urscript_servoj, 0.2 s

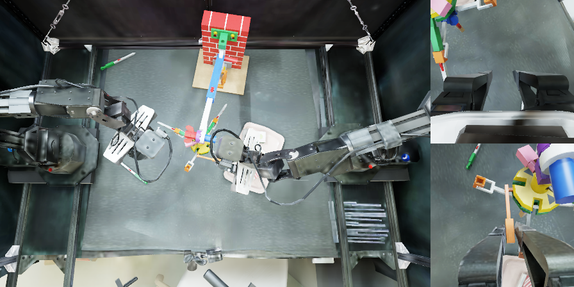R joints 16 -8 26 -40 35 57, -51 -26 216, 17 70 -69, 97 -24 0, 8. L joints 6 -18 28 -18 64 43, -22 155 204, -26 -29 -92, -84 54 7, 26. Camera -165 -10 877, 23 -1 -97, -1 -100 1
servoj([0.2769, -0.1354, 0.4594, -0.6931, 0.6133, 0.9871]) # right
rq_move(224) # right
servoj([0.1033, -0.3214, 0.4894, -0.3196, 1.1214, 0.7444]) # left
rq_move(146) # left

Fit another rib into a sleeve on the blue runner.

servoj([0.2830, -0.1348, 0.4564, -0.6951, 0.6173, 0.9908]) # right
rq_move(255) # right
servoj([0.0151, -0.3857, 0.6214, -0.2652, 1.0576, 0.6583]) # left
rq_move(142) # left
